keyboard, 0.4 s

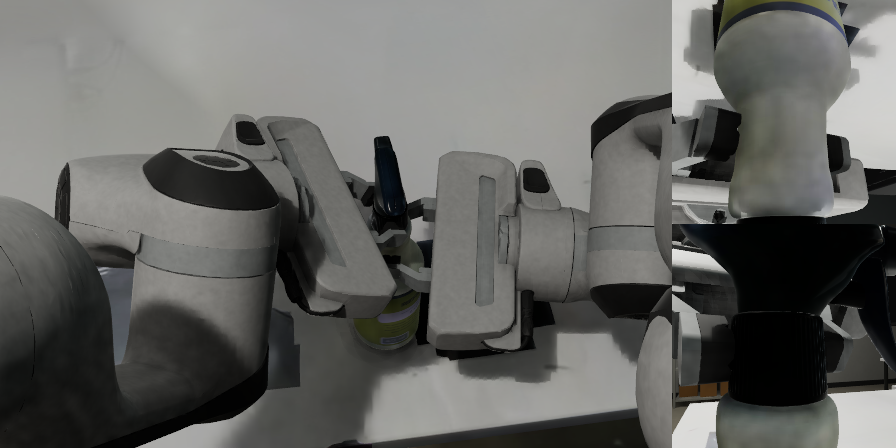R 30 700 466, -99 -1 12, 12 0 99, 42. L 17 653 464, 82 48 31, -36 1 93, 33. Camera 856, -3 82 57, 100 4 0

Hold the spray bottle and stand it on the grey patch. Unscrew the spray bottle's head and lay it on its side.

R> a1 e14 x10 L> r4 q14 x11
